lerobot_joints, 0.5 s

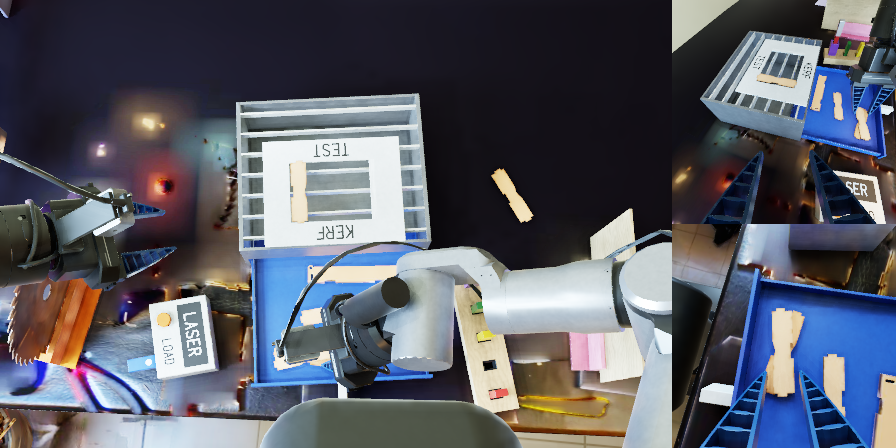R joints -70 -40 99 -102 -68 36 -109, 237 18 29, -10 41 -91, 97 24 0, 31. L joints -13 74 -24 -97 -55 -50 -9, 364 226 187, 28 -75 -60, -94 -34 0, 45. Camera 134 2 1142, 25 1 -97, 2 -100 0
{"right_j1.pos": -70.2, "right_j2.pos": -39.7, "right_j3.pos": 98.9, "right_j4.pos": -101.8, "right_j5.pos": -67.8, "right_j6.pos": 36.0, "right_j7.pos": -109.3, "right_grip.pos": 30, "left_j1.pos": -13.1, "left_j2.pos": 73.5, "left_j3.pos": -23.6, "left_j4.pos": -97.3, "left_j5.pos": -54.8, "left_j6.pos": -50.2, "left_j7.pos": -9.2, "left_grip.pos": 45}

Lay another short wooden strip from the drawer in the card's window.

{"right_j1.pos": -68.0, "right_j2.pos": -39.2, "right_j3.pos": 97.6, "right_j4.pos": -100.3, "right_j5.pos": -67.4, "right_j6.pos": 36.6, "right_j7.pos": -111.0, "right_grip.pos": 31, "left_j1.pos": -13.1, "left_j2.pos": 73.5, "left_j3.pos": -23.6, "left_j4.pos": -97.3, "left_j5.pos": -54.8, "left_j6.pos": -50.2, "left_j7.pos": -9.2, "left_grip.pos": 45}
